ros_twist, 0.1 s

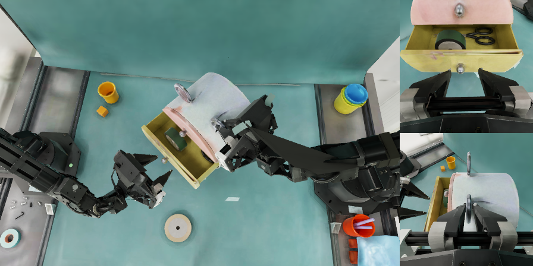R 50 -68 272, 56 62 -54, 74 -67 0, 9. L -17 92 143, 63 -57 -53, -66 -75 0, 52. Camera -202 -29 873, 37 2 -93, 6 -100 0

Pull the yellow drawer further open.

right_twist: {linear: {x: 0.000, y: 0.000, z: 0.000}, angular: {x: 0.00, y: 0.00, z: 0.00}}
right_gripper: {position: 0.000}
left_twist: {linear: {x: 0.008, y: -0.009, z: -0.028}, angular: {x: 0.00, y: 0.00, z: 0.00}}
left_gripper: {position: 0.052}
